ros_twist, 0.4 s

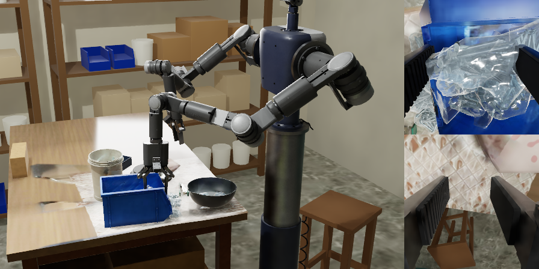R 403 -229 154, -15 -1 -99, 18 -98 -2, 38. L 605 142 103, 6 10 -99, 99 -16 5, 66. Camera 973 1687 908, -31 -89 -34, -94 33 0

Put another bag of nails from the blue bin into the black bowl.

right_twist: {linear: {x: 0.000, y: 0.000, z: 0.000}, angular: {x: 0.00, y: 0.00, z: 0.00}}
right_gripper: {position: 0.040}
left_twist: {linear: {x: -0.002, y: -0.009, z: 0.020}, angular: {x: 0.00, y: 0.00, z: 0.00}}
left_gripper: {position: 0.061}
